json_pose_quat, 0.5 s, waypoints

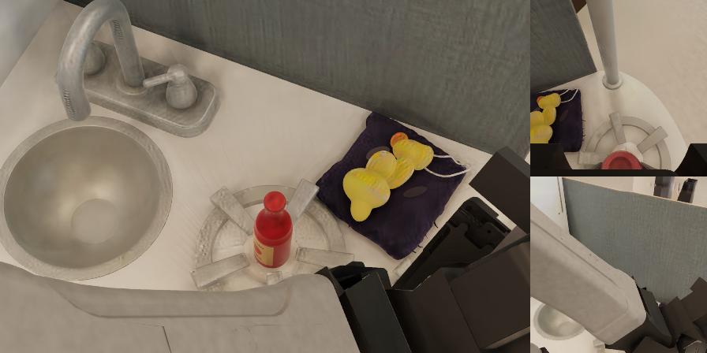R 231 -189 75, 67 -25 -70, -38 -93 -3, 37. Camera 20 -119 655, 40 17 -90, 40 -92 0
{"arm": {"position": [0.231, -0.189, 0.075], "rotation": [0.059, 0.904, -0.183, 0.382], "gripper": 0.037}}

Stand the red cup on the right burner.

{"arm": {"position": [0.234, -0.193, 0.074], "rotation": [0.066, 0.902, -0.178, 0.388], "gripper": 0.027}}
